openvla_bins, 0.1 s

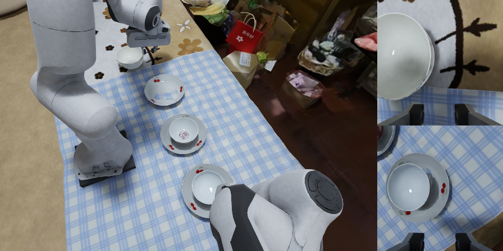R 153 228 570, -22 44 87, 93 38 4, 31. L -195 -364 995, -20 57 80, 90 -22 38, 31. Camera 774, 0 -51 -86

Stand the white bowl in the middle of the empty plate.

128 128 128 128 128 128 99 125 126 130 128 128 128 100
